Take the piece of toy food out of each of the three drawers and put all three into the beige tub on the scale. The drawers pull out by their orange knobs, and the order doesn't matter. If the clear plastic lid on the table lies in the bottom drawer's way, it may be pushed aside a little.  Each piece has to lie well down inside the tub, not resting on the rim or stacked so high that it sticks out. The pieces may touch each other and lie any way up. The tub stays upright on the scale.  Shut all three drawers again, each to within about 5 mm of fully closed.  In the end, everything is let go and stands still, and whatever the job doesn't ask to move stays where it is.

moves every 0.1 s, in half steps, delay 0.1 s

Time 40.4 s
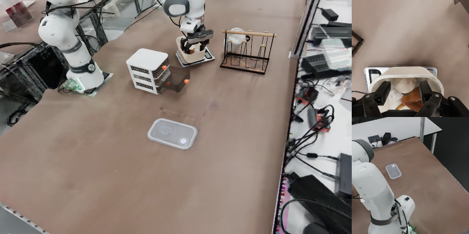C549 R505663503497599511404500471058e409526484

R496496499
R496496499
R489476499
R485458500
R483412498
R481374499
R486356485
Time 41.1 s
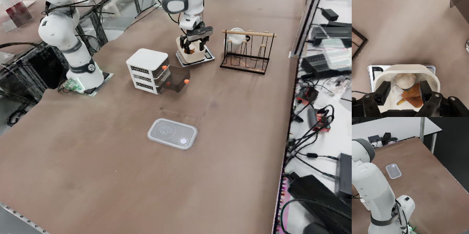C549 R505657503498599511404501471058e406524484

R493354473
R507394440506486509500
R518434412509472512500
R529490370514458515500
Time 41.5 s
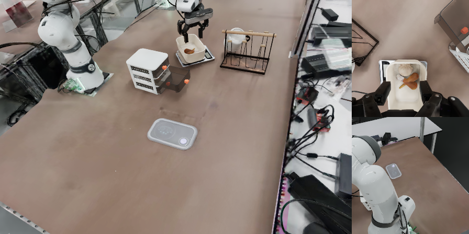C549 R504637499498599512406502467058e397518482

R537530339517450518500
R539560322518444520500
R537576316520442520500
R526580329517444518495
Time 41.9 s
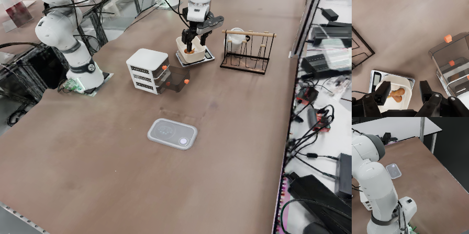C549 R506638475488598516417499444058e403523475

R515578341517446518495
R496572354513446517490
R481566362510448516493
R457552396508458514492
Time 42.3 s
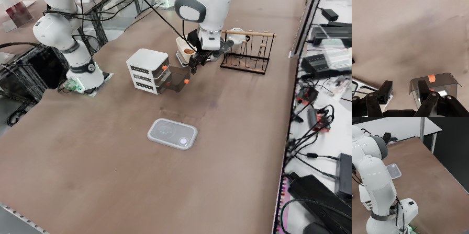C549 R505649451477595521435501424048e414533464

R438538425506466513500
R420522472501478510500
R404508505496486509500
R392502531494492508500
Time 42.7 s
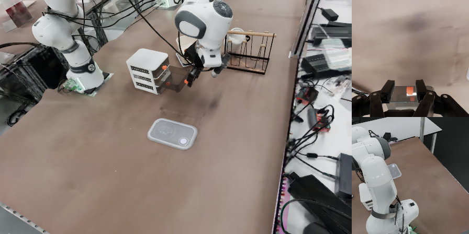C549 R497656442470593523447504415043e415536460

R387496543493494504500
R385494550492496502500
R382494555492498500500
R396494551494498500500
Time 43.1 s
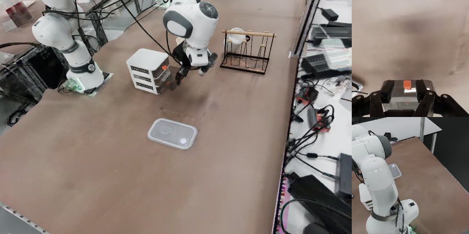C549 R484657449468592522449503414043e409529463

R409494545494500500500
R427494538
R442494532
R453494527
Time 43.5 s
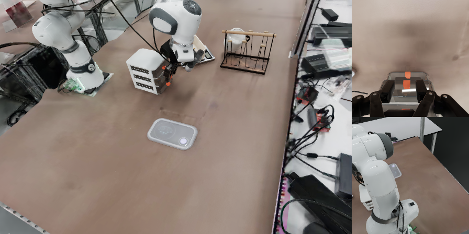C549 R471657456467592520451501413043e400522467

R463494524496504499500
R476494517496506499500
R486494510496506499500
R493496506498506501500
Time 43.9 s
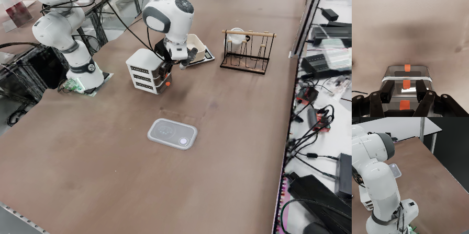C549 R466657459468593519452501412043e396519469

R495496505499506502500
R506504498499506502500
R516510490499506502500
R535516478499506502500
R555522465499506502500
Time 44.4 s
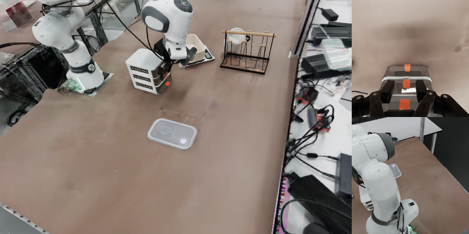C549 R466656459468593519452501412043e396519470

R558538462499506502500
R554552463499504502500
R529566476
R507576488
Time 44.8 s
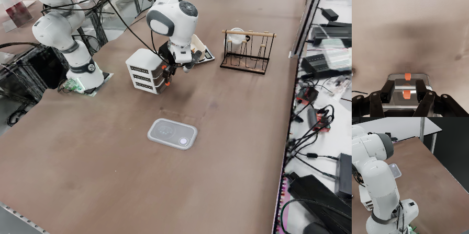C549 R471660456469593520450502413043e400522467

R491562496
R482546501
R485526498
R493512496
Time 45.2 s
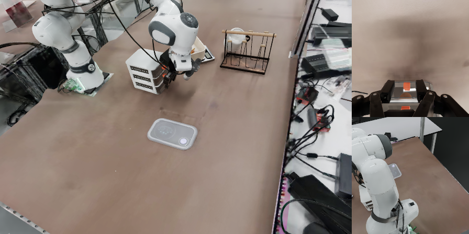C549 R470669457468592521450502413043e404525466

R500504494
R504502493
R502500493
R502500493
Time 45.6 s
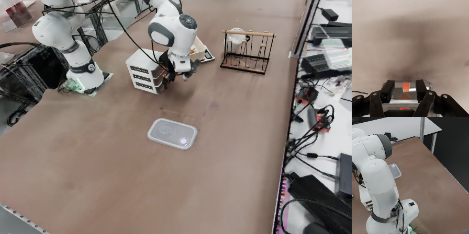C549 R469669457468593520450502414043e404525466

R502500493
R502500493
R502500493
R502500493
R502500493
R502500493
R500500494
R500500494
R501500496
R501500496
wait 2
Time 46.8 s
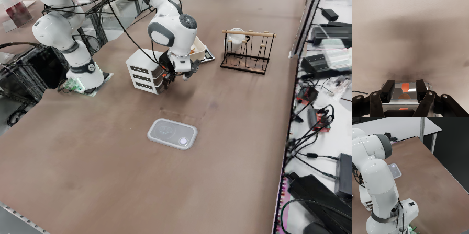C549 R469670456468593520450501413043e405525466

hold
hold
hold
hold
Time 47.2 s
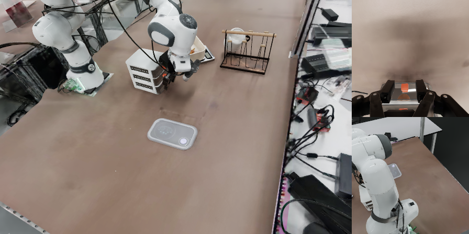C549 R469669456468593519450501413043e405525466

hold
hold
hold
R497500503501500502460
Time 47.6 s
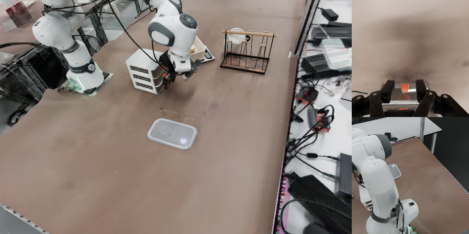C549 R469669456468593519450501413043e405525466

R496500507501498502460
R495502505501498502460
R495502505501498502467
R495502503501500502474
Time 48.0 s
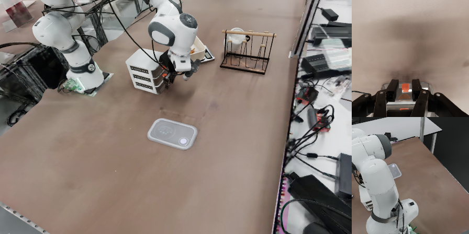C549 R469669456468593519450500413023e405525466

R495502503501500502480
R509504494501500502485
R522508484501500502485
R546510469501500502485
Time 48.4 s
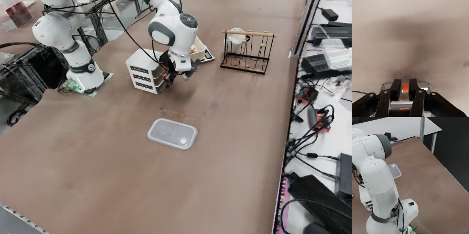C549 R470669456468593519451500413015e405525466

R565512456
R579510448
R584510444
R586508444
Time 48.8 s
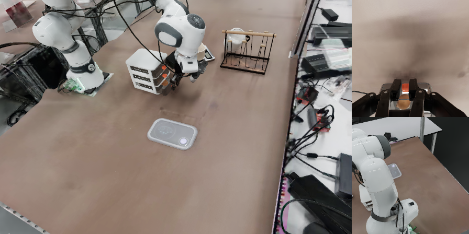C549 R478669451469593518450500413015e409529464

R587508445
R572506454
R560506461
R537506476
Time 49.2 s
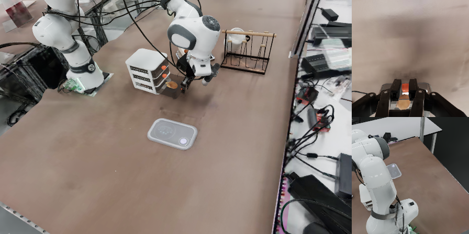C549 R490669444469593517450499414015e416536461

R519506485505496503490
R506506492505496503528
R499506496505496503528
R495488497505496503528
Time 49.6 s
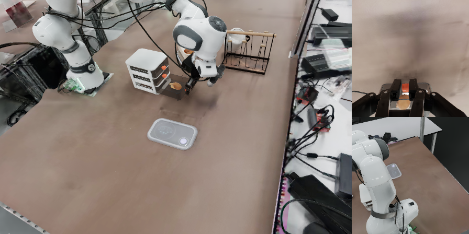C549 R494669441469593517450499414018e418539460

R493470498505498503521
R493438498505498503514
R494412500505498503508
R473412514501498496500
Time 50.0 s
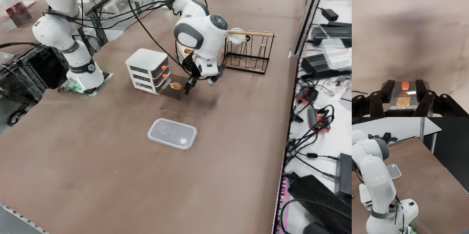C549 R494666441468593517450499414042e418538461

R453424527499498490500
R421458546496498486500
R403488562493498483500
R407522560494498485500
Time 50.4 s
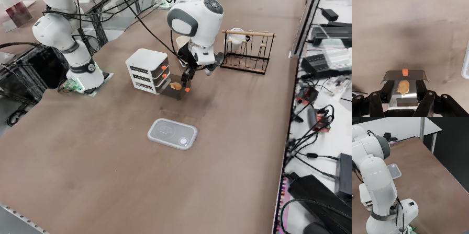C549 R491656442472595515450499413043e411531463

R418544555497500490500
R439546541500500494500
R458544528
R474528519
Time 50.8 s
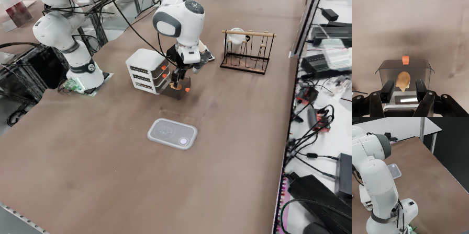C549 R482662449476596512451499413043e404524467

R485512514
R491502513
R495498512
R495498512
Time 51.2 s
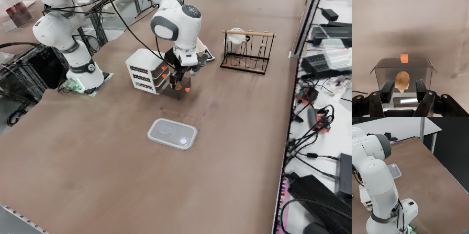C549 R480665449476596512451499413043e404524467

R493498512
R493498512
R493498512
R493498512
R493498512
R493498512
R494496510
R497496505
hold
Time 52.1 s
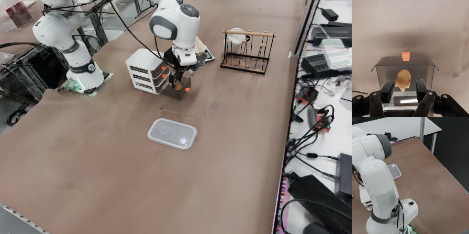C549 R479665450477597512451499413043e403524467

hold
hold
hold
hold
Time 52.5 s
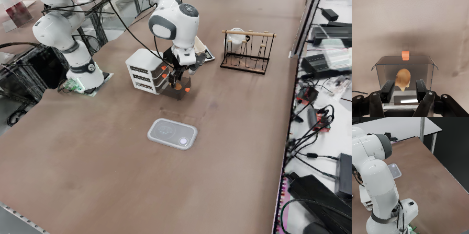C549 R479664450477597512451500413043e403523467

hold
hold
hold
hold
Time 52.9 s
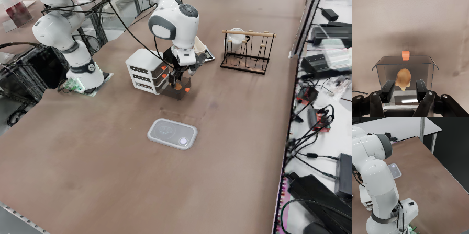C549 R479664451477597513450500413043e403523467

R500508500501508502500
R498514501503516503500
R496524501503532505515
R494534500505542509515
R492542500502538508516
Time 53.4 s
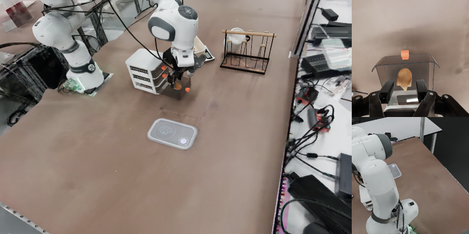C549 R479665452478596517443502418048e403524466

R494546500502528508510
R494546502500518506500
R494544502499510504500
R498532501497506503500
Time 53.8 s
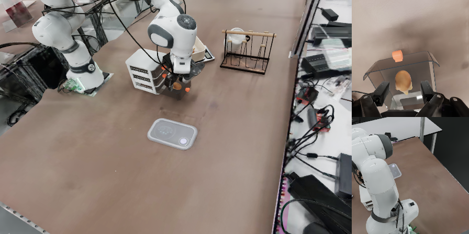C549 R477670452478595522433502426062e405525465

R499522498
R501514498
R501510498
R501508498
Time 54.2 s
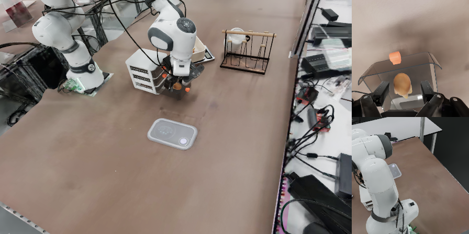C549 R477672452478595522432501427062e406526464

R501508498
R501508498
R501506496
R501504496
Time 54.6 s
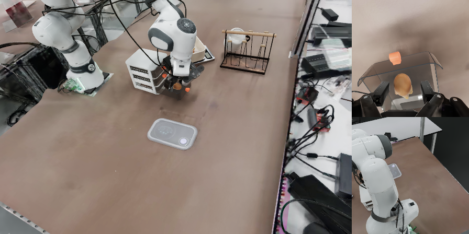C549 R477673453478595522431501428062e406526464

R501504496
R501504496
R501504496
R501504496
R501504496
R501502498
R503502497
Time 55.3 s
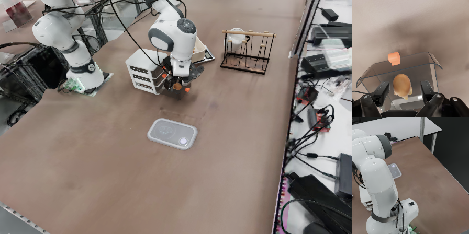C549 R477673453478595522431500428062e407527465

R503500497
R503500497
R503500497
R503500497500500500460
R503500497500500500460
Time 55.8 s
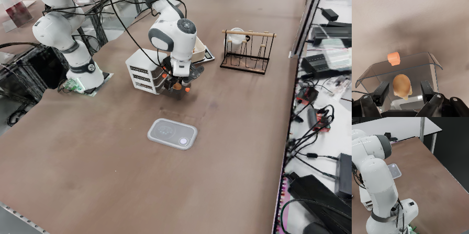C549 R476673453478595521431500428061e407527465

R503500497500500500460
R503500497500500500460
R499502502502498501460
R494506508502498501462
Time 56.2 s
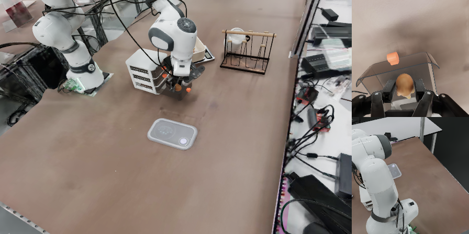C549 R478672451479595521430500428037e407527465

R494508508503498503464
R494508508503498503464
R497494505503498503464
R501480504
R506454500
R510428497
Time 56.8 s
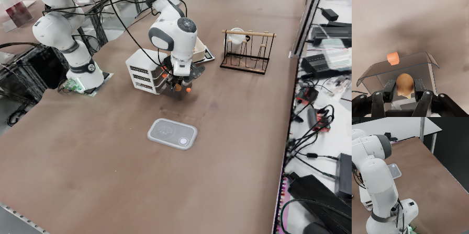C549 R478672451479596521430500428036e406526465

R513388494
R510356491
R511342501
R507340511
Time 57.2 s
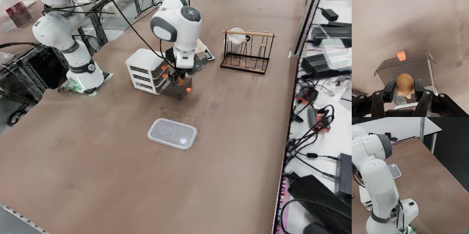C549 R482659450479595522430501428034e403524466

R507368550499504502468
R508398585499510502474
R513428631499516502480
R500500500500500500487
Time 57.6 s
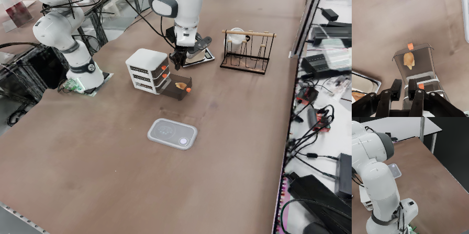C549 R486641456481596521428501431011e397519470

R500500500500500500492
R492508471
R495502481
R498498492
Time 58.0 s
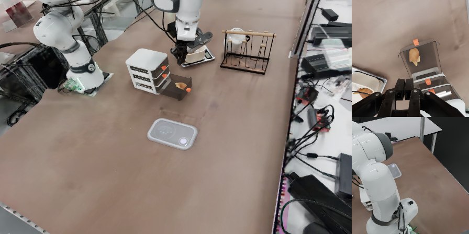C549 R487640460481596521426500433000e396519472

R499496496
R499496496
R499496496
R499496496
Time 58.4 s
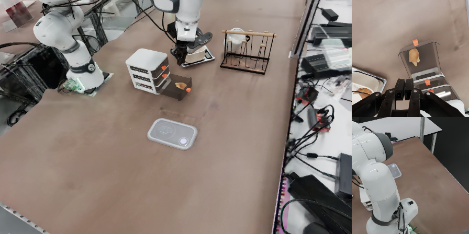C549 R487640459481596521427500432000e396519471

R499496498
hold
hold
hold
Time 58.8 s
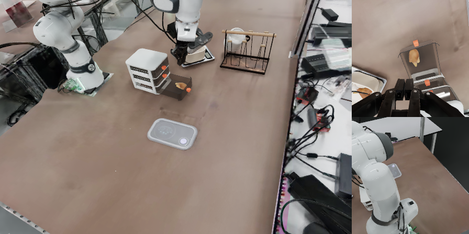C549 R487640459481596521427501431000e396519471

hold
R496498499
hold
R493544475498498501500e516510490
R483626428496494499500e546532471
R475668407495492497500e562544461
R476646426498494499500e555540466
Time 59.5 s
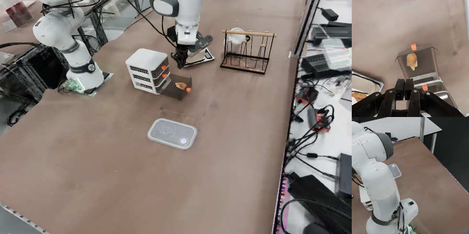C549 R487646454482596519429501430000e398520470

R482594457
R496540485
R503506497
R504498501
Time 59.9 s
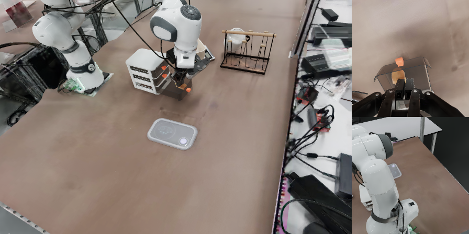C549 R484662447481596519430500429000e404525465

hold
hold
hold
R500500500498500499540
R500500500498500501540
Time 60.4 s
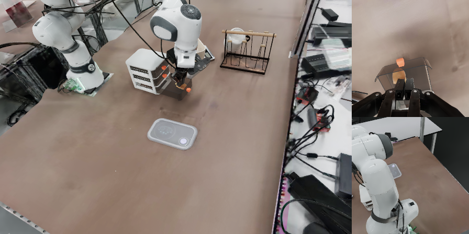C549 R484661447481596519430501428001e404525465

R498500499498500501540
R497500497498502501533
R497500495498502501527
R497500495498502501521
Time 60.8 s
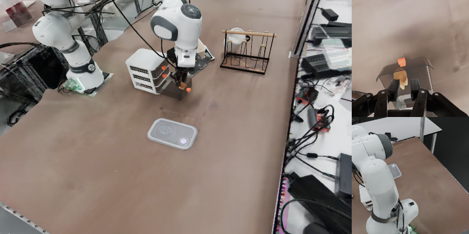C549 R484661447482596519431501428026e404525466

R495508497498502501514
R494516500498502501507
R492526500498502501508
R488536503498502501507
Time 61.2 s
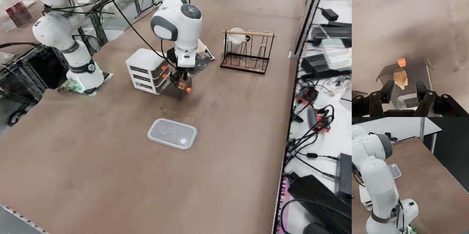C549 R484662447482597519431501428043e404525466

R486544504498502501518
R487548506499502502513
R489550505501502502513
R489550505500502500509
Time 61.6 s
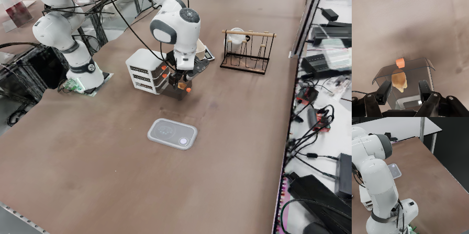C549 R483666448482597518431500428058e405525465

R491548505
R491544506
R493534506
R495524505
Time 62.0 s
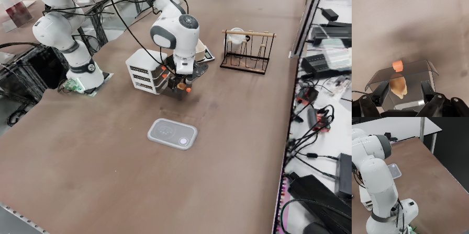C549 R482671449482597518431500428063e407527465

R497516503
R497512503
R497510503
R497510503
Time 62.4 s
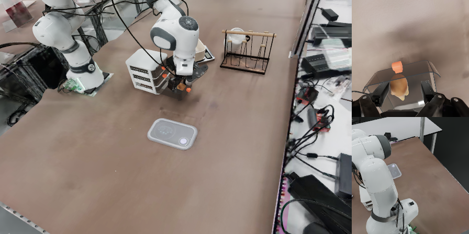C549 R482672449482597518431500428063e408527465

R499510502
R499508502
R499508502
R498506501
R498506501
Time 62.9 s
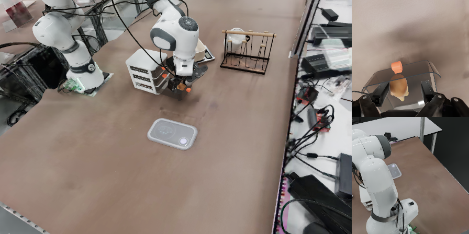C549 R482673449482597518430500428063e408527465

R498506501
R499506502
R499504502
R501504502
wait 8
